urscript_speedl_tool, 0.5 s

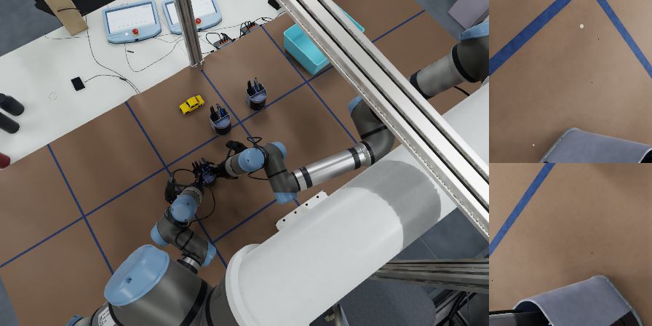R -121 1261 354, -50 87 7, 84 50 -20, 26. L -180 1260 314, 4 87 50, 19 -50 85, 26. Camera 1361, 0 95 30, 100 0 0

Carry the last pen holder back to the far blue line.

speedl(in_tool([-0.002, -0.003, -0.001, 0.01, 0.00, 0.00]), a=5) # right
rq_move(254) # right
speedl(in_tool([0.000, 0.001, 0.002, 0.00, 0.00, 0.01]), a=5) # left
rq_move(254) # left
